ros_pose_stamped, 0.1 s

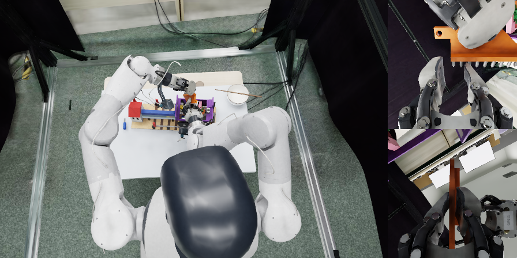R 497 7 225, 92 16 -36, 3 88 47, 8. L 524 -6 284, -18 -84 -52, 36 43 -83, 30. Camera 9 16 1235, 33 -2 -94, -5 -100 0
right_pose: {position: {x: 0.4965, y: 0.0065, z: 0.2255}, orientation: {x: 0.148, y: 0.811, z: 0.195, w: 0.531}}
right_gripper: {position: 0.0082}
left_pose: {position: {x: 0.5245, y: -0.0064, z: 0.2837}, orientation: {x: 0.205, y: 0.846, z: -0.492, w: 0.015}}
left_gripper: {position: 0.0296}

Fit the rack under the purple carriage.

right_pose: {position: {x: 0.4969, y: 0.0070, z: 0.2268}, orientation: {x: 0.148, y: 0.811, z: 0.196, w: 0.532}}
right_gripper: {position: 0.0000}
left_pose: {position: {x: 0.5265, y: 0.0087, z: 0.2943}, orientation: {x: 0.204, y: 0.848, z: -0.490, w: 0.015}}
left_gripper: {position: 0.0308}
